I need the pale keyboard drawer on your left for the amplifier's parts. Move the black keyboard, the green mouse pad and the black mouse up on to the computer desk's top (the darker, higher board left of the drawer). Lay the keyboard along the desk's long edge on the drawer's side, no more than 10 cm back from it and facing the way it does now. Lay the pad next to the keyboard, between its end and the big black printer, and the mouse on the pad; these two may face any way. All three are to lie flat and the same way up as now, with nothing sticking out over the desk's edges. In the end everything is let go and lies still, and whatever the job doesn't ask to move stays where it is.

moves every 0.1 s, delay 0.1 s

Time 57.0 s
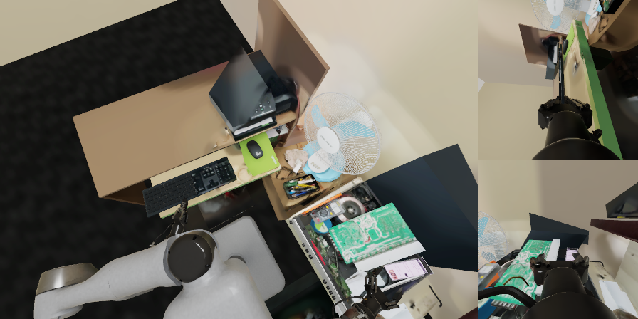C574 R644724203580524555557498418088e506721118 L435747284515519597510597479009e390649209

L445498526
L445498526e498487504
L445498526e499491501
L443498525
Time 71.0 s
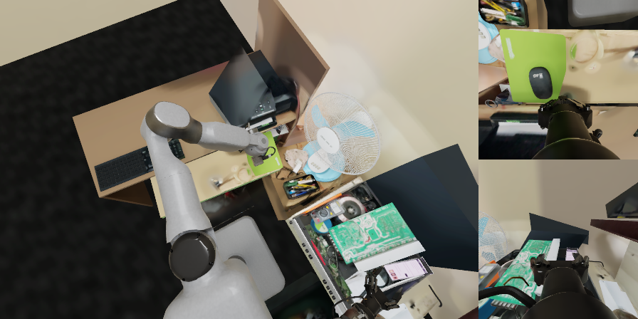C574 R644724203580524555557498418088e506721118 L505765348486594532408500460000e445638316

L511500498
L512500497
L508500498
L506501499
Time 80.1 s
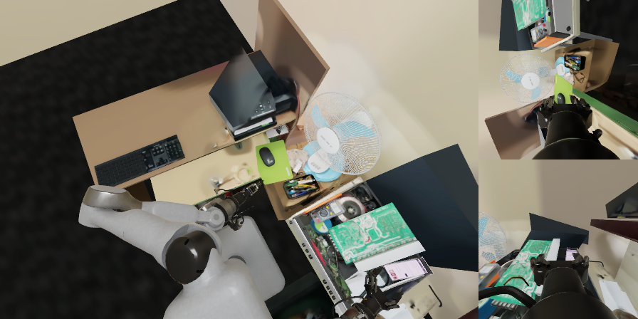C574 R644724203580524555557498418088e506721118 L524748292567545559458588480049e396671253

L509526493509489485500e517558419
L513533501510487484500e532565411
L514536505509487485500
L514534505509488486500
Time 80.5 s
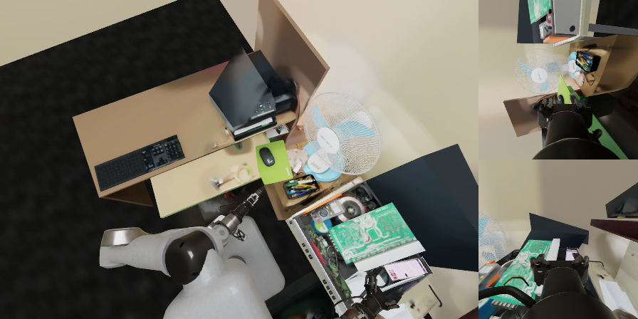C574 R644724203580524555557498418088e506721118 L529757291564520574483598488049e405692227

L511526514507489489500e545541467
L509520521505490493500e539532481
L505508533505491496500
L505505535503492497500
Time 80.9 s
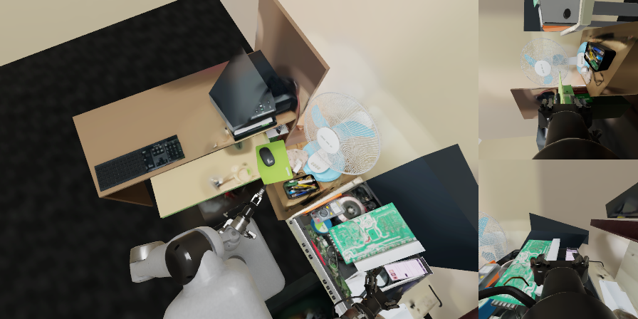C574 R644724203580524555557498418088e506721118 L533764298555507583496600495049e420706216

L502501529503493498500
L502500520502495498500
L500501510
L499500504e501502506
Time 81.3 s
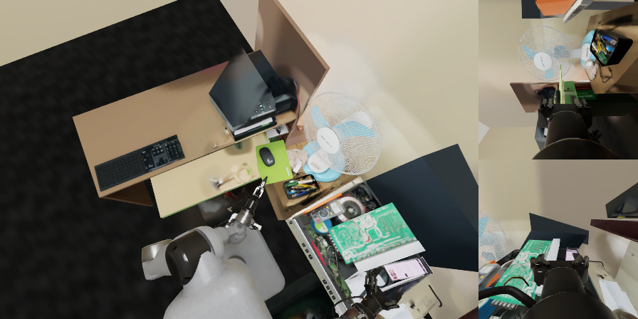C574 R644724203580524555557498418088e506721118 L534765306549503587499600497049e426711217

Le499500505
hold
hold
hold
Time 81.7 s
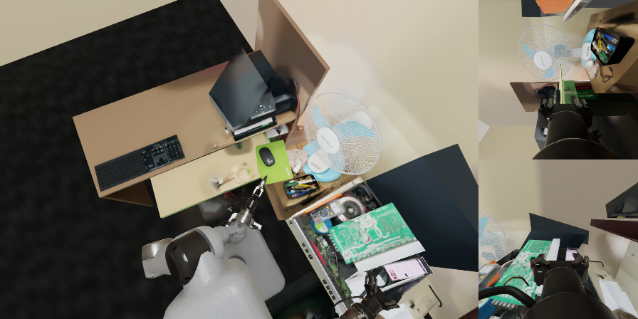C574 R644724203580524555557498418088e506721118 L534765306549503587499600496049e426711218

hold
L500499501501500501460
L500499501500500501460
L501499500500500500461
L501498500500500500481
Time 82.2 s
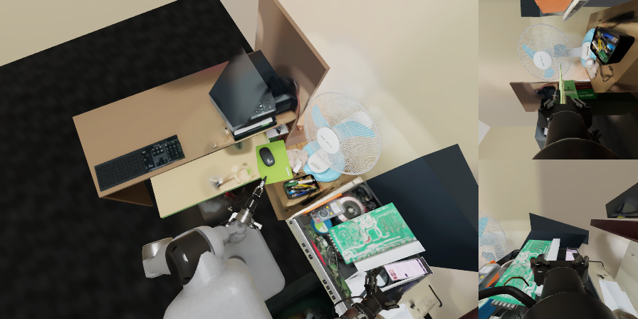C574 R644724203580524555557498418088e506721118 L534764307549503587499600497006e426711218

L500499500500500500495
L500499499
hold
hold
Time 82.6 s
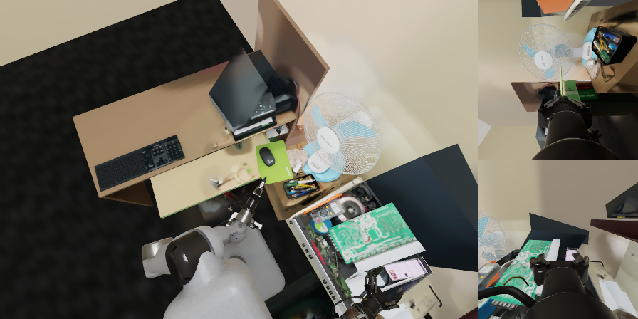C574 R644724203580524555557498418088e506721118 L534764307549503587499600497002e426711219

L499497500e496498505
L499495500e495498505
L500492500
L501490500
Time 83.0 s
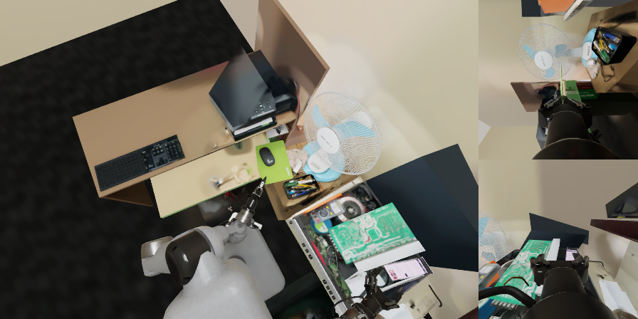C574 R644724203580524555557498418088e506721118 L534763307549504587499600497002e425711220

L501492500
L501496500
hold
hold
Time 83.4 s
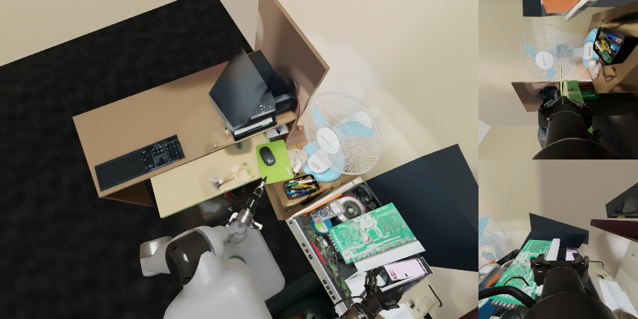C574 R644724203580524555557498418088e506721118 L534761307549503587499600497002e423710220

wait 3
L496495499
L492491497
L482484493
L475480490
L465482487500498500499
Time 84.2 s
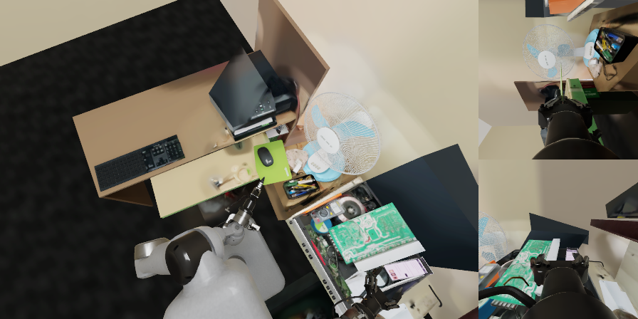C574 R644724203580524555557498418088e506721118 L528756304549503587499600497002e418705217

L457485486500497500499
L452491484499496500499
L450493483499496500499
L450494483499495500499
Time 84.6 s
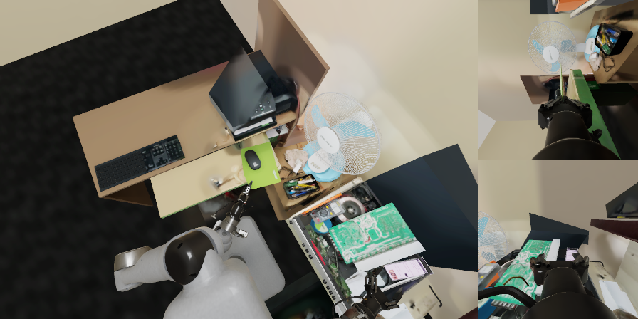C574 R644724203580524555557498418088e506721118 L511751297545503589499600497002e409693210

L450494483499495501499
L450493483499496501499
L449493484500496500499e482466493
L449494489500496500499e483469500
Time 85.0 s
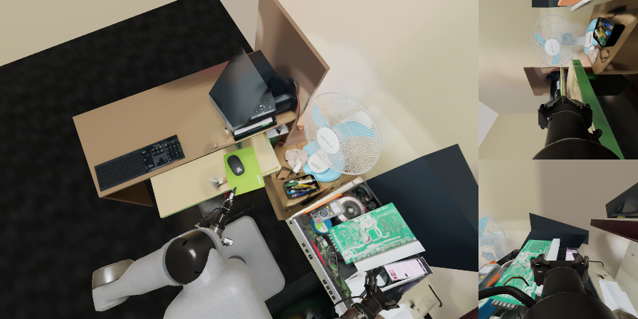C574 R644724203580524555557498418088e506721118 L491747290539503592500600497002e402680204

L452495491499497501499
L454496502499497501499
L456495512500497501499e486477514
L461495526e485483525
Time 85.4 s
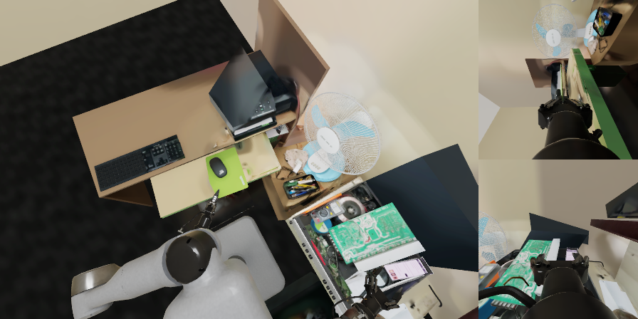C574 R644724203580524555557498418088e506721118 L473745290535504594500600496002e396670205

L466498533500499501499
L471498542
L476499546
L478498549e492496533
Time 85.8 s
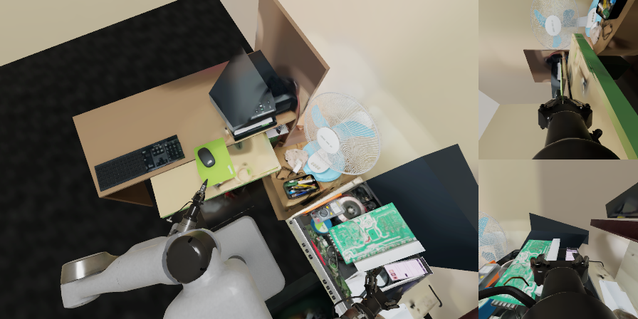C574 R644724203580524555557498418088e506721118 L461745305535504594499600496002e392665214

L478498548e493496533
L480498548
L478499549
L479499547
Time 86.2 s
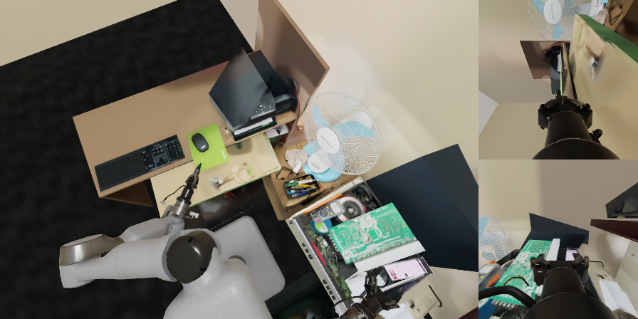C574 R644724203580524555557498418088e506721118 L453745324535505594499600495002e390665225

L481498544
L484499535
L487499528500500500499
L491502519498500501499
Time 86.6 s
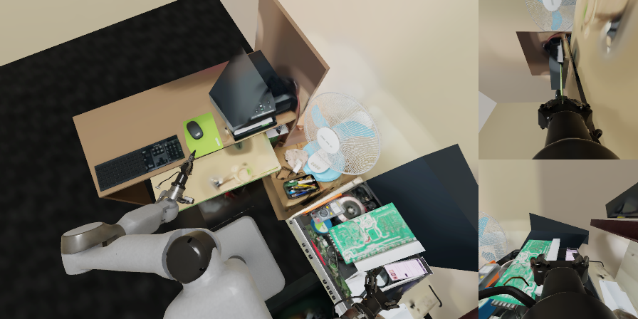C574 R644724203580524555557498418088e506721118 L446746338535505594499600495002e389664232

L493502515497499501499
L495504511496499501499
L496506509495500502499
L497505507495500502499
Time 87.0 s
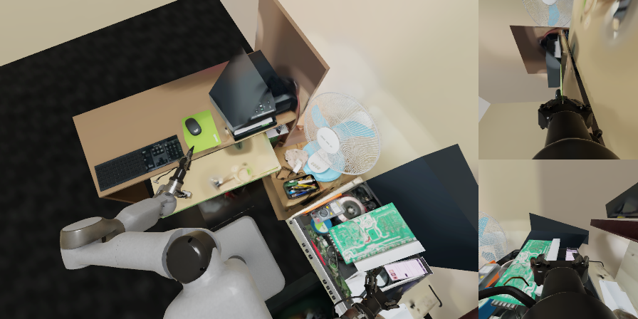C574 R644724203580524555557498418088e506721118 L445748342534511593496599489002e389663236

L498502505496500501499
L499500503
L499499502
hold
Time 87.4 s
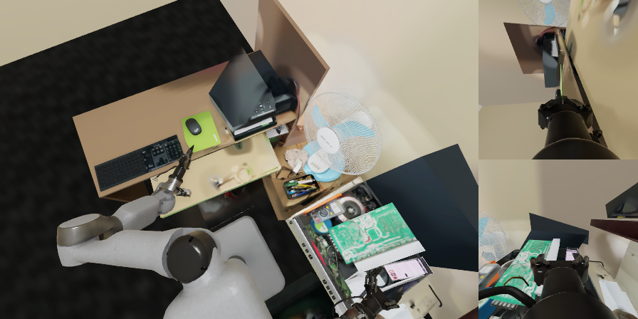C574 R644724203580524555557498418088e506721118 L444749343534515593495599486002e389660237

L499499501
L499499501
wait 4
L501501501497500501540
L501503501494500502540
L502502501491500504540
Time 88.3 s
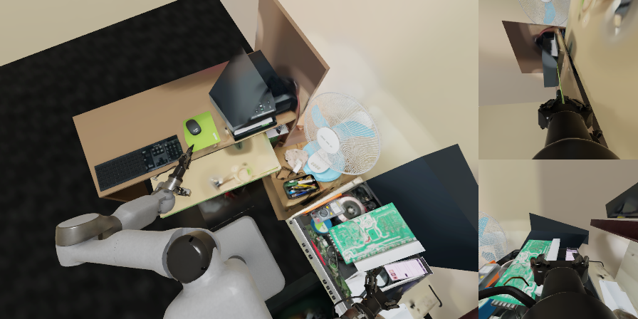C574 R644724203580524555557498418088e506721118 L444749344534519592494598482029e388658238

L502503501490500505520
L503501501491501504508
L502502501492500503500
L504501495495500502500
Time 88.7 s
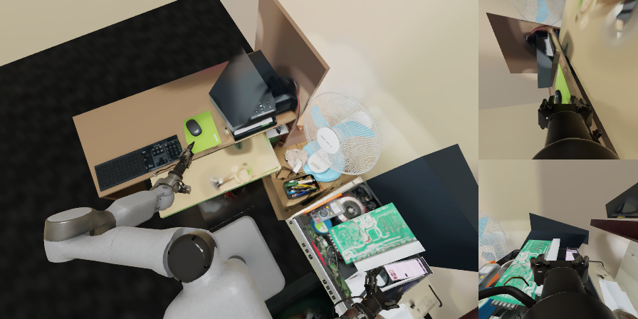C574 R644724203580524555557498418088e506721118 L444751344532533589489594468049e387650241

L506500488
L506501484
L505502483
L507500481
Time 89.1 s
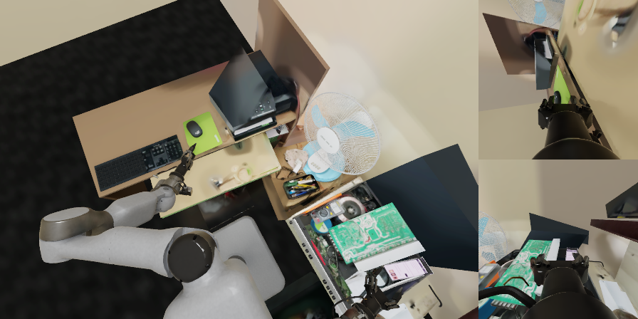C574 R644724203580524555557498418088e506721118 L447750340532535588489594467049e387648240

L508498478
L510483471
L512469467
L514460466
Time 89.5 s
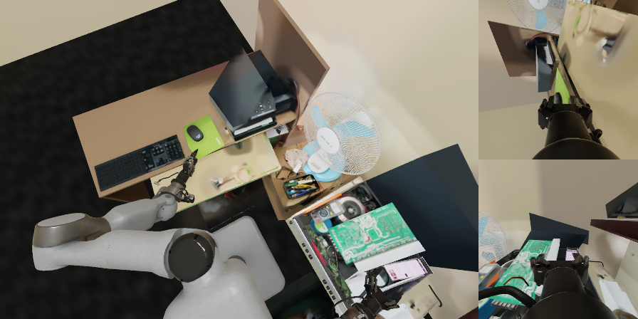C574 R644724203580524555557498418088e506721118 L451744330532535588488594467049e386642235

L515457467e501464472
L509474479e501479479
L502491493
hold
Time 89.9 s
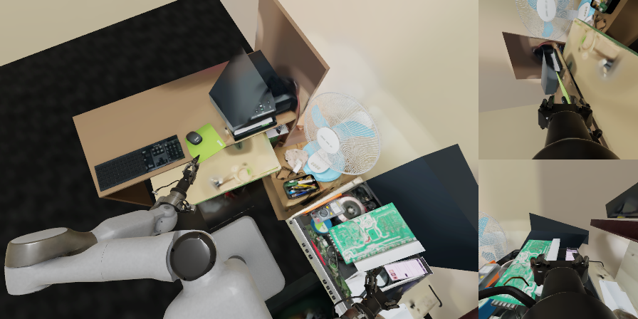C574 R644724203580524555557498418088e506721118 L455733321533535588489594467049e386633229

hold
hold
hold
L499504501
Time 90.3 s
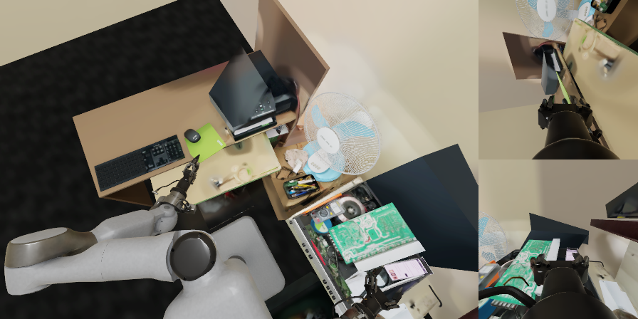C574 R644724203580524555557498418088e506721118 L455733321532535588489594467049e386633229

L499507503
L497516507498500501500
L497523510497500501500
L495524516496500501500e499516507
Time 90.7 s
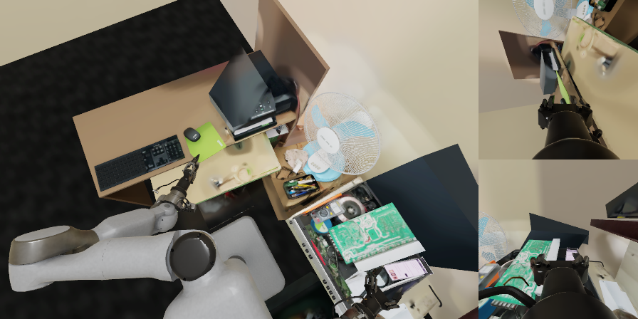C574 R644724203580524555557498418088e506721118 L454738324532537587487593465049e386636231

L494523520495500502500e500513509
L491516526495500502500
L491511529494500502500
L490508529495500502500
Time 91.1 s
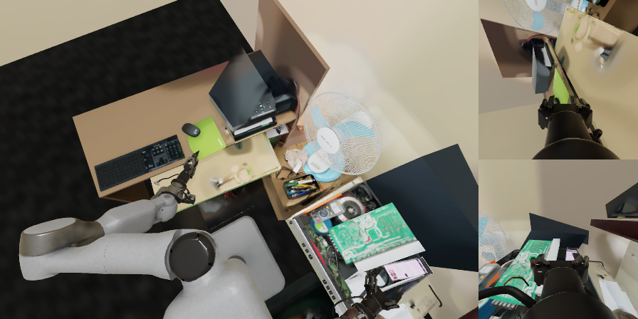C574 R644724203580524555557498418088e506721118 L450747333530546584485589457049e386639236

L491507527495501502500
L492507521496500502500
L493504517497500502500e501501507
L495506512496500502500
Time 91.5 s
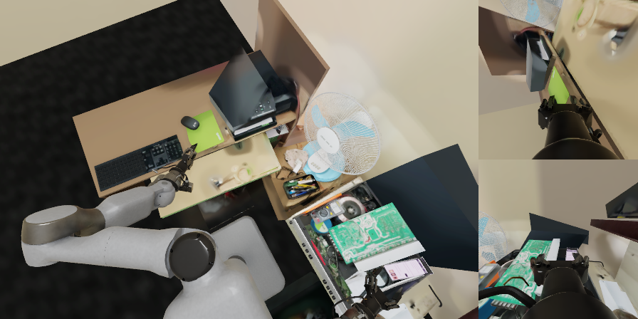C574 R644724203580524555557498418088e506721118 L447750341529552580482585451049e386638242

L497505512497500501500
L499505509497500501500
L498505506
L500501504
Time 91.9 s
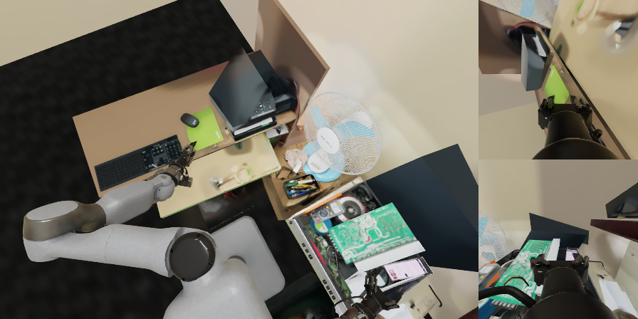C574 R644724203580524555557498418088e506721118 L446751344528556578481583448049e387638244

L499501502
hold
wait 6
L498500494
L496500489
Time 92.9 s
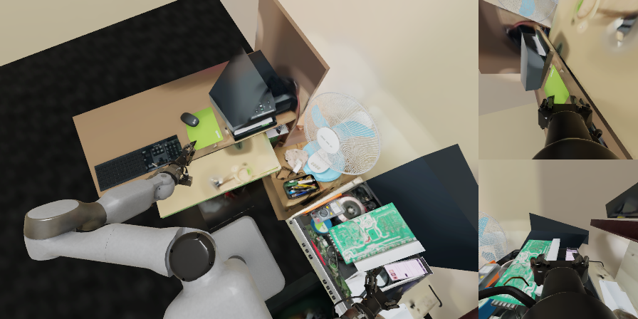C574 R644724203580524555557498418088e506721118 L446751344528555578481583448049e387638244

L494500482
L492499479
L495500486
L497501494e499499491
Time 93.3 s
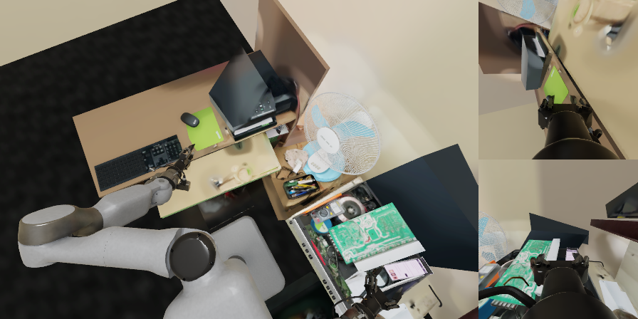C574 R644724203580524555557498418088e506721118 L443751338528556578481583448049e386636241

L500500498e499501494
hold
hold
hold
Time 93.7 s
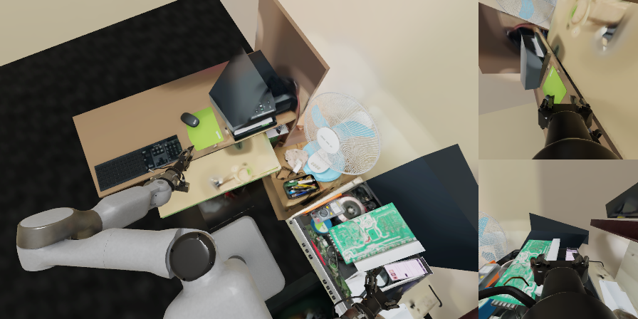C574 R644724203580524555557498418088e506721118 L443751338528556578481583447049e386635240

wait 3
L500493502497501502538
L499485505495501503538
L499474512493502506527
L499468515490502508509e503471495
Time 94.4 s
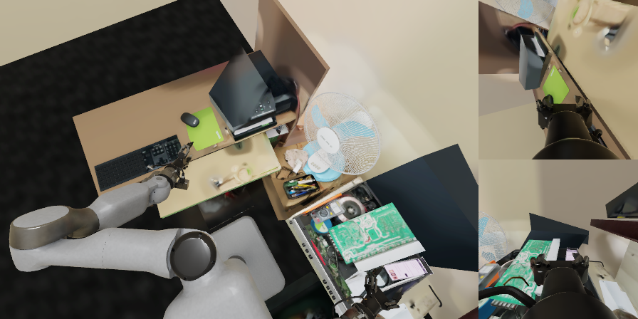C574 R644724203580524555557498418088e506721118 L442747340526563573477578441086e387629242

L500474525486503511500e504481505
L498482534485503512500
L499490541484504513500
L496496542483504515500e511505552
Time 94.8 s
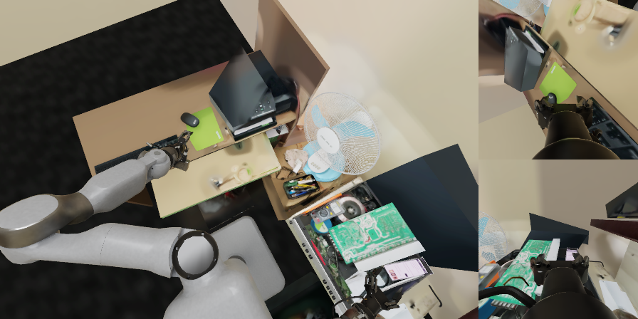C574 R644724203580524555557498418088e506721118 L441741350516582555463556426087e390623251

L496498543482504515500e513516554
L498497546483503513500
L498498546483503513500
L494499543483503514500e534520563
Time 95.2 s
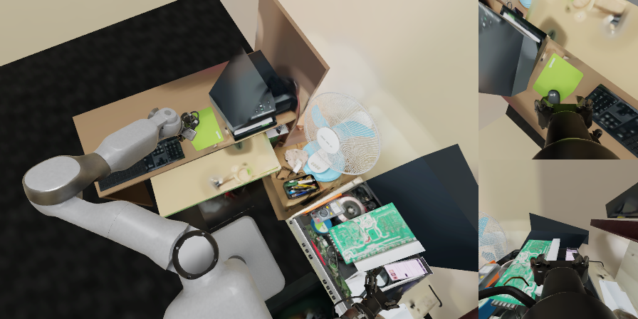C574 R644724203580524555557498418088e506721118 L440742364500596529449525417087e398626274

L491503539486502512500e532526552
L492506536489501509500
L491507524492500507500
L492506516495499504500
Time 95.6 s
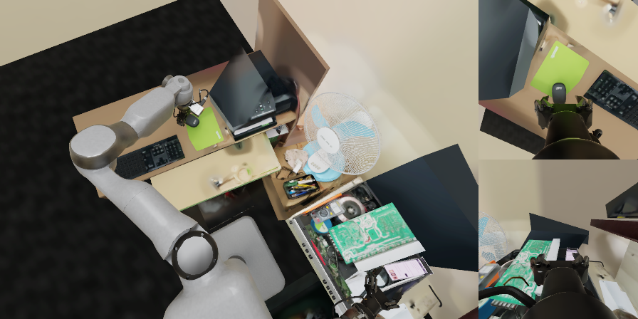C574 R644724203580524555557498418088e506721118 L438743377487598512445503417087e409632292

L494505506498499502500e506512507
L496503502e500510501
hold
hold
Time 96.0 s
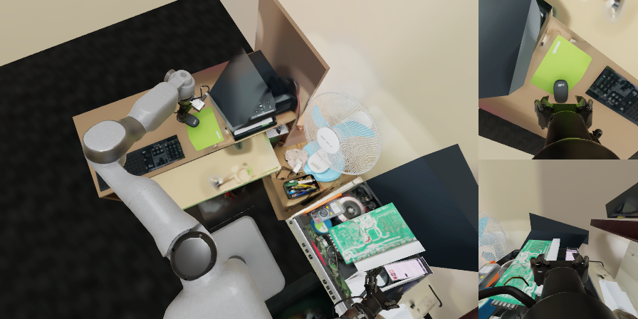C574 R644724203580524555557498418088e506721118 L436744379485598510445500416087e412635295

L499501499
L498501499
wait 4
L499509501
L498517502
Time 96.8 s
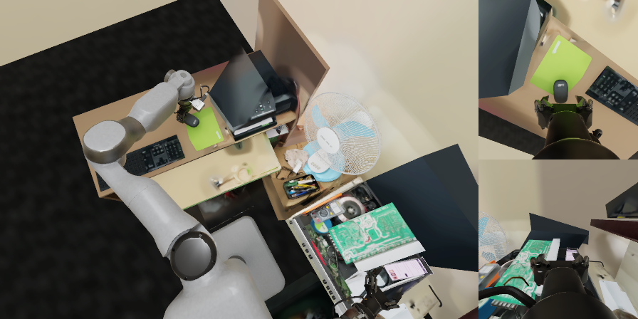C574 R644724203580524555557498418088e506721118 L435745379485598510445500416087e412635296

L498523501
L497525501e508509507
L496521501e506510506
L499516502
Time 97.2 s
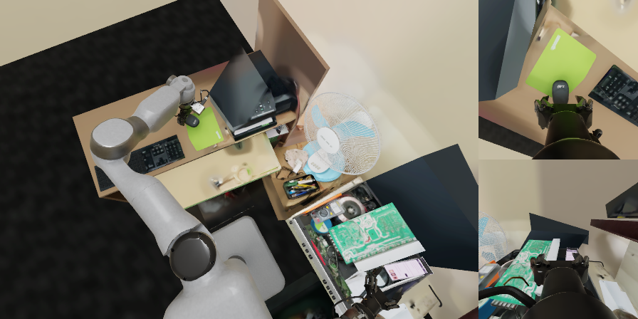C574 R644724203580524555557498418088e506721118 L434754379485598510446500416087e415637298

L502508502
L501503500
L502501501
L503501500
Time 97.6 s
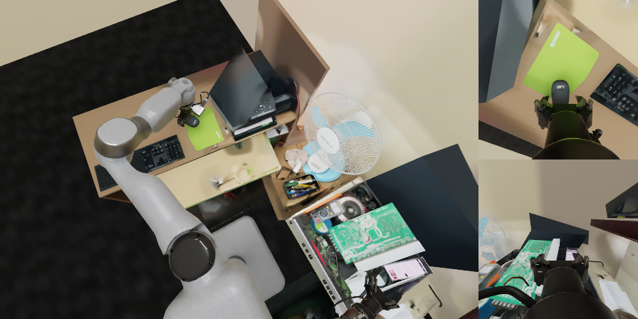C574 R644724203580524555557498418088e506721118 L434756380485598510446500416087e416638299

hold
L501500500500500500465
L501500500500500500465
L501500500500500500474
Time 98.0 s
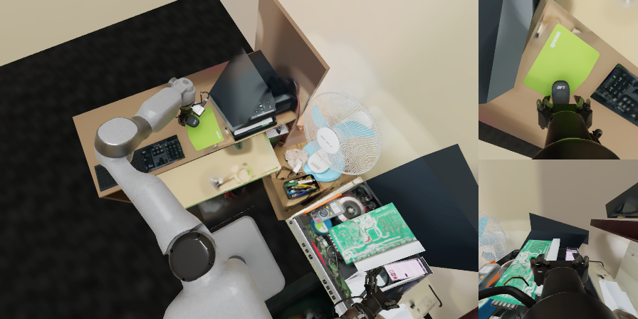C574 R644724203580524555557498418088e506721118 L434756380485598510445500416061e416638299

L500500500500500500492
L500500500500500500492
L500500500500500500492
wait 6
L504492498
L507485495
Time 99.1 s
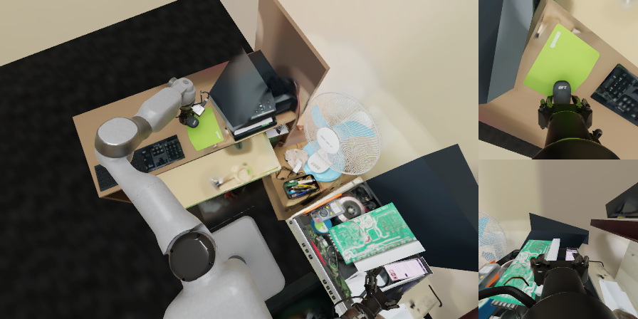C574 R644724203580524555557498418088e506721118 L434756379484598509445499416061e415638298

L520487487
L531493479
L534498477
L529501480
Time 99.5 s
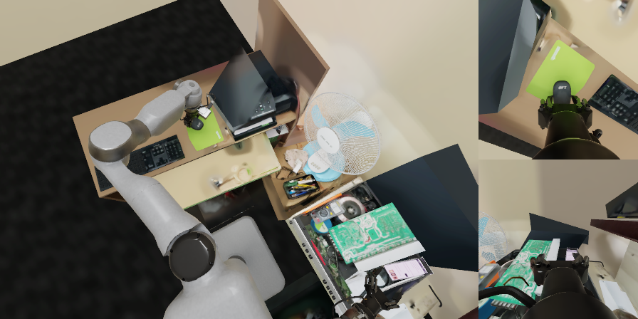C574 R644724203580524555557498418088e506721118 L445752372485598510446500416061e413638297

L516504487
L509507493
L503509497
L502509497
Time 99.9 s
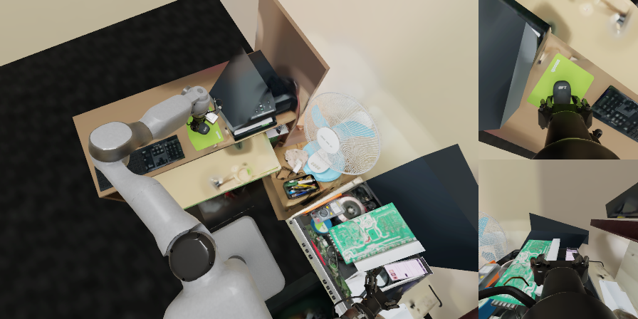C574 R644724203580524555557498418088e506721118 L450755369485598510445500416061e413638297

L500506498
L499502499
hold
hold
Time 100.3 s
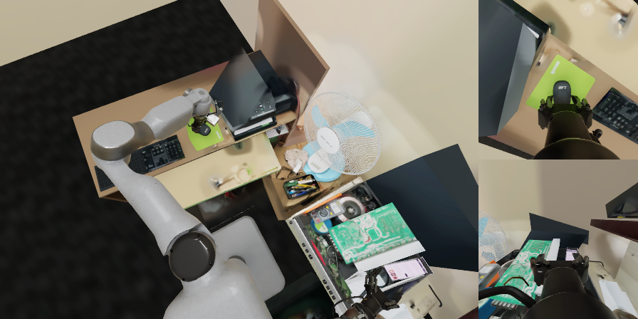C574 R644724203580524555557498418088e506721118 L450756368485598510445500416061e414638297

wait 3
L499500501500500500525
L499500500500500500525
L499500500500500500519
L500500500500500500505
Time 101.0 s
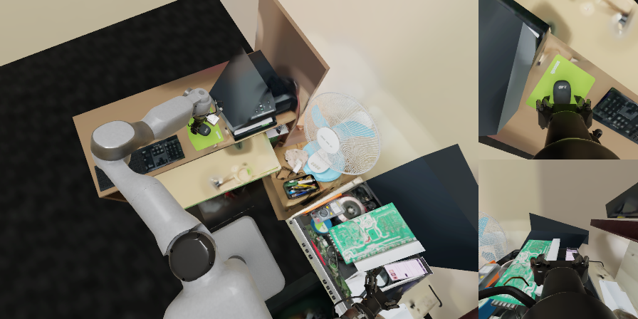C574 R644724203580524555557498418088e506721118 L450756369485598510445500416084e414638297

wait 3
L500499500
L500498500
L501492500
L502486499
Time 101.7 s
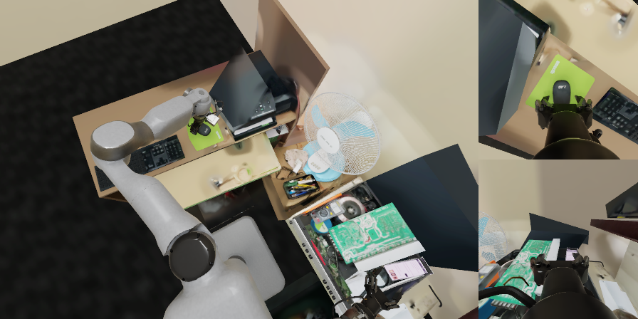C574 R644724203580524555557498418088e506721118 L449755368485598509445499416084e413638296

L505473497
L507462494
L508461485
L506465475
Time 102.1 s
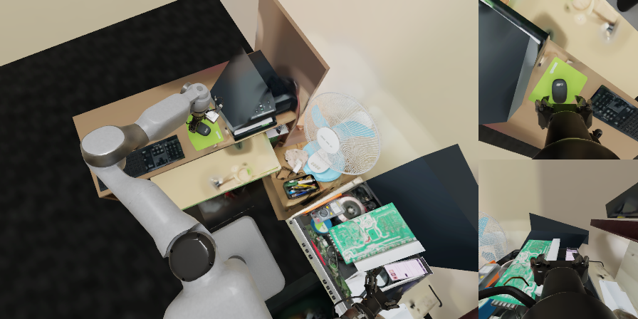C574 R644724203580524555557498418088e506721118 L450743365484598509446499416084e408638291

L503473471
L503477473
L501485480
L501490488
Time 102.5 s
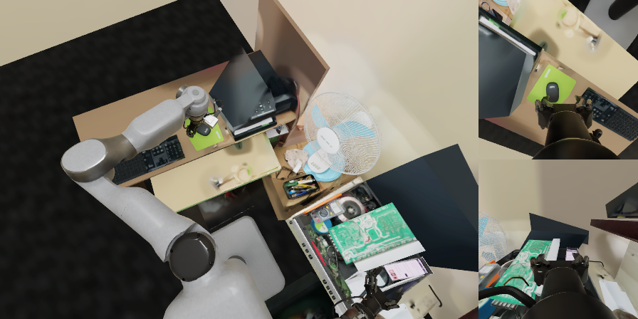C574 R644724203580524555557498418088e506721118 L451733354485598510445500416084e402637284

L500496495e499493498
L500498499e501493500
hold
hold
